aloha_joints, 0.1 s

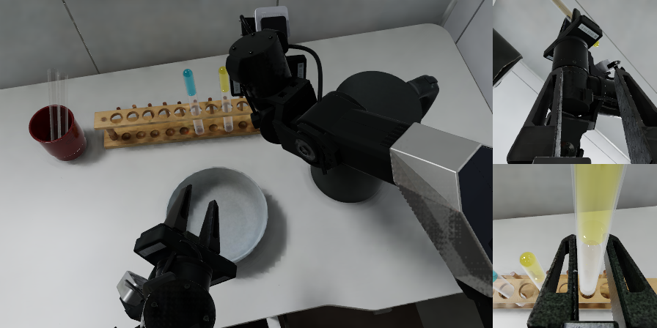R joints 34 126 -102 0 -35 17, 524 -55 239, 91 -3 -41, -3 -100 0, 16. L joints -66 90 -38 -36 50 -146, 279 62 277, 94 -22 -24, 33 64 69, 35. Camera 88 33 756, 43 -7 -90, -15 -99 0
[-1.146, 1.572, -0.666, -0.637, 0.878, -2.551, 0.37, 0.589, 2.204, -1.789, -0.005, -0.606, 0.300, 0.17]

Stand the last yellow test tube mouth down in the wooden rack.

[-1.146, 1.572, -0.666, -0.637, 0.879, -2.551, 0.38, 0.586, 2.252, -1.813, -0.009, -0.642, 0.327, 0.02]
